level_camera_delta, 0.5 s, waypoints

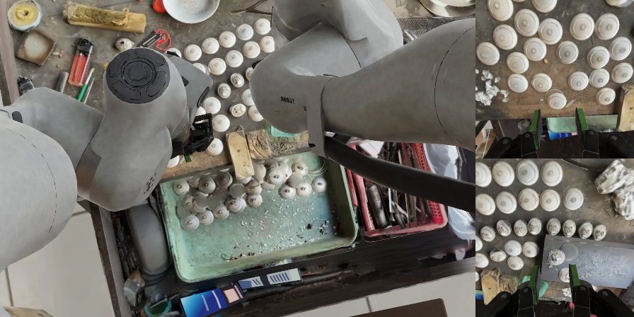R 87 1046 394, 0 100 0, 92 0 39, 40. L -103 1066 272, 1 100 0, 98 -1 21, 46. Camera 1101, 0 97 24, 100 0 0

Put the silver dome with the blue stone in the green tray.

R502516505500500500501 L497513505500500500499
